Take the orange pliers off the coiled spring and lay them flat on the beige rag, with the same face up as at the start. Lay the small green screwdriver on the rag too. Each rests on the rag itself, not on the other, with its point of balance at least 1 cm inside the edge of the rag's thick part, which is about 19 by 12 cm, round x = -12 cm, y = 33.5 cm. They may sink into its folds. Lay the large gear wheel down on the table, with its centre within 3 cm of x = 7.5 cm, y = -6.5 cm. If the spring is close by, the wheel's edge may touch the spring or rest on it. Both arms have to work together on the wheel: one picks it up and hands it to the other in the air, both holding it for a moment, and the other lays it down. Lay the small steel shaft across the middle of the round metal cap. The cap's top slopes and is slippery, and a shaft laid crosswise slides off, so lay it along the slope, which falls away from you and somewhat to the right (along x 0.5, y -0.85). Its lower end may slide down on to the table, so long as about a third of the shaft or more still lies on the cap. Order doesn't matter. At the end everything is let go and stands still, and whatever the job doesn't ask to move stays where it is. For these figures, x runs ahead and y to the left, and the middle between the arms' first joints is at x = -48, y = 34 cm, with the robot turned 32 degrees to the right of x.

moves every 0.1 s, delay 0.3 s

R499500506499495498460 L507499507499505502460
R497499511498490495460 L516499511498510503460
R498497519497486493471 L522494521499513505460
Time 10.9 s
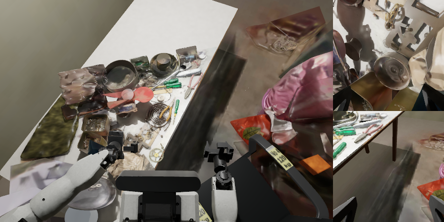C564 R558793347502538592600502497089e548778189 L438790349504582557496557418089e357748244

R500495523497485491492 L525491526500514505476e520517530
R500495524497484491500 L529491528499516506493e523518534
R498495523497483491500 L532494526498516505500
R499496523497483491500 L532494525497517505500
R499496523497484491500 L529491528499516505500
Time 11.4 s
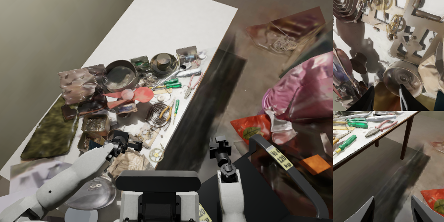C564 R557793354487544589598493518045e565780198 L445790355506585553476552418032e361750255

R500496524497484490500 L529491529499516505500
R499495524497483490500 L529493526498516506500
R500495524497483491500 L530496525498516506500
R502494525497484491500 L530496525499516505500
R502495525497484491500 L530497525498516505500
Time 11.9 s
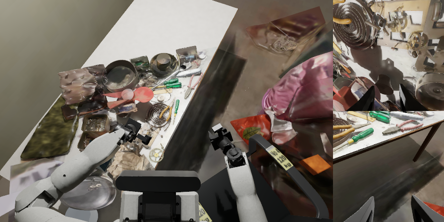C564 R555792365467553578586483548046e589778216 L458789366511589545448544426031e371754272

R501494525497484491500 L530498523497516506500
R502493526498484490500 L531499523498517506500
R501492526498484491500 L532499522498517505500
R500493525498485492500 L532501522497516505500
R501493519499490494500 L521500513498509503500
